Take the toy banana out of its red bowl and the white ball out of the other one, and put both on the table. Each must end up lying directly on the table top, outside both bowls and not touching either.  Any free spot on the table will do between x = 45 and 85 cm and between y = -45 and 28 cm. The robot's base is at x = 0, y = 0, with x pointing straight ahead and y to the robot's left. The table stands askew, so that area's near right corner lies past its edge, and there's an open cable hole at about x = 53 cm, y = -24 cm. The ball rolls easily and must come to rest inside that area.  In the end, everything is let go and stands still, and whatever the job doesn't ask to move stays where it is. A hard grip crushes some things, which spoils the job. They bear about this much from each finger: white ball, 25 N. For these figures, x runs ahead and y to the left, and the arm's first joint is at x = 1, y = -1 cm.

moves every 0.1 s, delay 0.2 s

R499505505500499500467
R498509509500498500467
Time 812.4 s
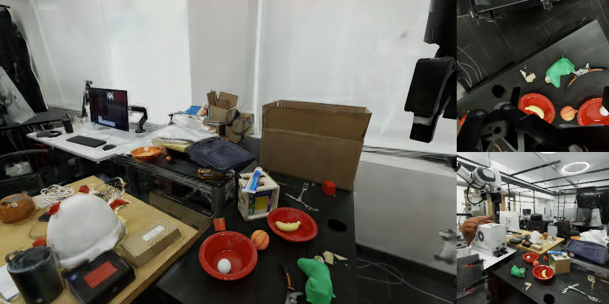C521 R572522320520597511414522453088e660425254

R496519520499495501470
R495528530499493501480
R496529534499492501489
R496532537499491500500
R495533539499490500500
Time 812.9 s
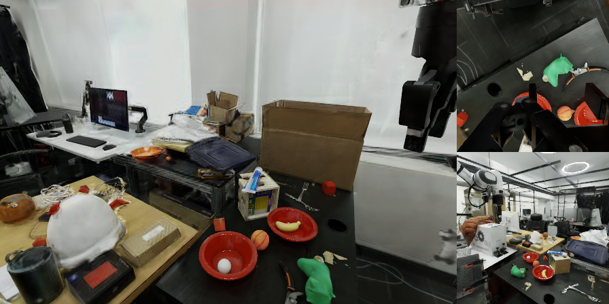C521 R571527323518598511416521450056e657424257

R494534540499489500500
R495527532499491500500
R495527532499490501500
R494527535499488501500
R493530539499487501500
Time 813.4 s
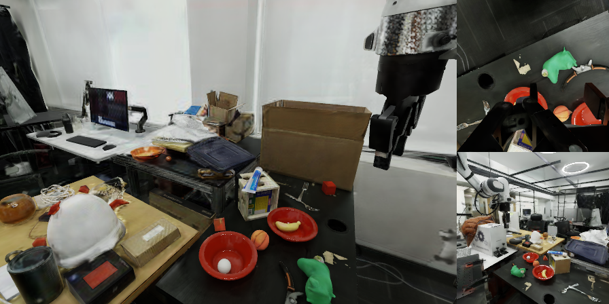C521 R570540335516598510422519440055e648422268

R494524533499490501500
R493526534498489501500
R491527537498488501500
R490530541499486501500
R491524535499489501500
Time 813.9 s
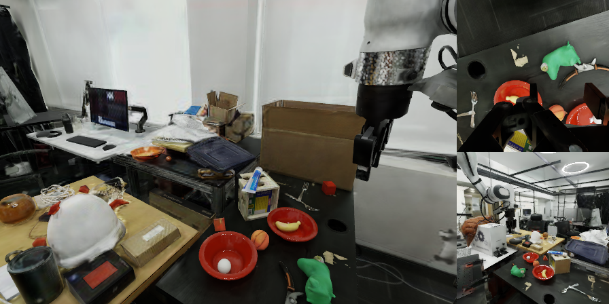C521 R569550343514599509430516431055e642422278

R491526536499488501500
R490528537498487501500
R490531541498485502500
R492525535499488501500
R492527537499488501500
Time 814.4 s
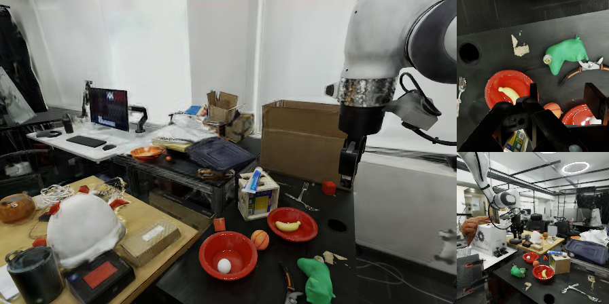C521 R567560354511599509440514421055e635424289

R490528538499487501500
R489531542499485502500
R491526536499488502500
R492528537499488502500
R491530539499487502500
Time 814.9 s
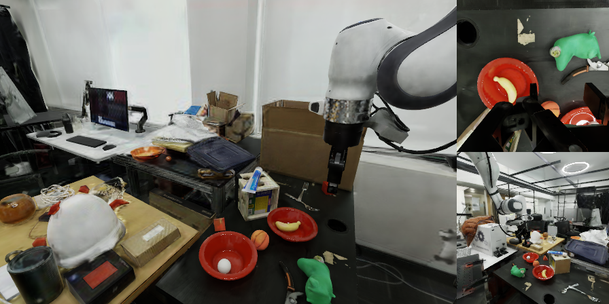C521 R565570364508599507452510413055e629429302

R490532542499485502500
R491526536499488502500
R491528537499488502500
R490530539499487502500
R490532542499486502500
